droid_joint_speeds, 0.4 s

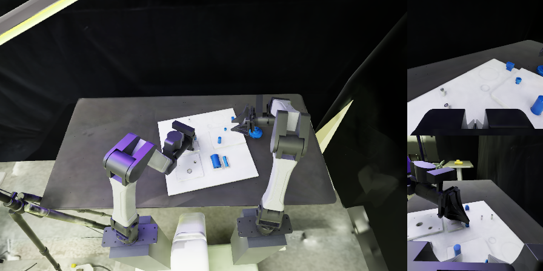R joints -14 120 84 -62 -80 -98, 400 -182 101, 21 96 -18, 98 -21 0, 40. L joints -32 114 40 58 0 0, 403 -6 31, 81 -52 -26, -54 -84 0, 1. Camera -196 -26 926, 56 -2 -83, -6 -100 -2

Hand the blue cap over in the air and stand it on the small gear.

[0.00, 0.00, 0.00, 0.00, 0.00, 0.00, 0.45, 0.03, -0.08, 0.23, -0.32, 0.47, 0.15, 1.00]
